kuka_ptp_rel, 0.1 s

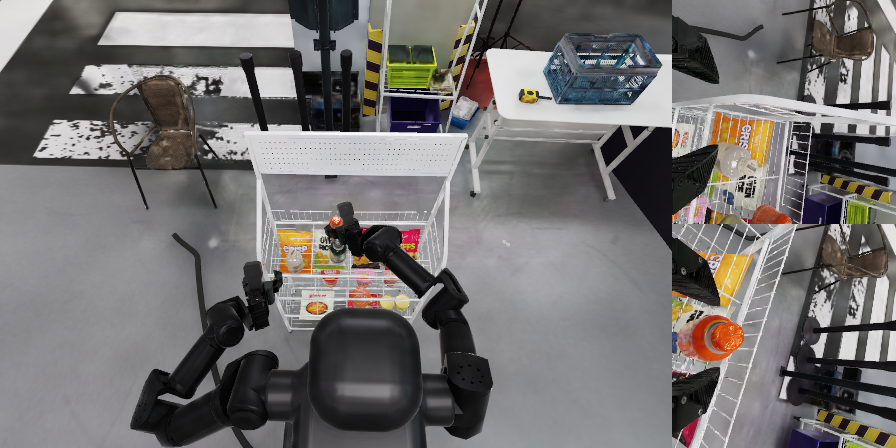R joints -54 -10 59 -71 -72 43 -36, 647 73 142, 69 29 -67, 38 -92 -1, 66. L joints 28 52 15 -146 93 40 65, 399 312 208, 75 15 -64, 20 -98 0, 66. Camera -81 36 1362, 51 3 -86, 5 -100 -1

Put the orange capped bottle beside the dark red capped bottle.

R: PTP_REL {A1 -0.52, A2 1.12, A3 0.54, A4 2.72, A5 0.92, A6 -0.96, A7 1.55}
R: GRIP(66.5)
L: GRIP(66.4)
